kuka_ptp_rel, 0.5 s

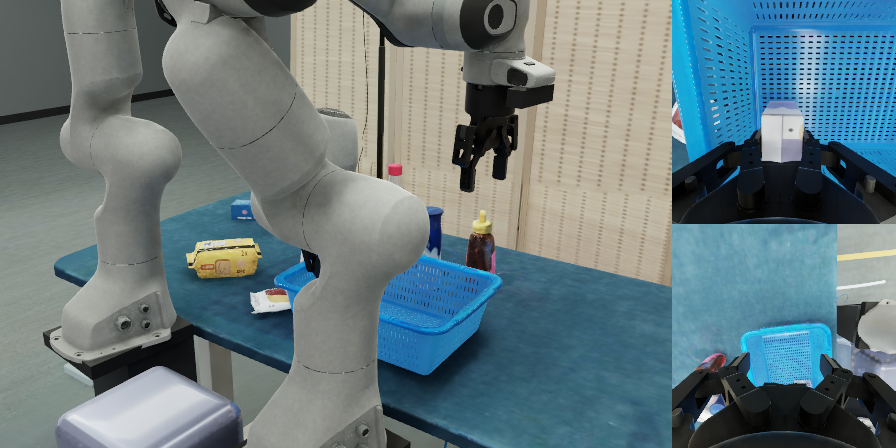R joints -1 -40 0 -153 0 112 44, 332 -258 321, 0 1 -100, -100 1 0, 85. L joints 4 -3 -50 -163 -8 161 -91, 257 -3 78, -1 0 -100, 13 -99 0, 38. Camera -589 -802 633, 69 64 -34, 68 -73 0

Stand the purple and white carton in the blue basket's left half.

L: PTP_REL {A1 0.02, A2 -0.32, A3 -0.19, A4 0.00, A5 -0.58, A6 -0.22, A7 0.38}
L: GRIP(0.0)
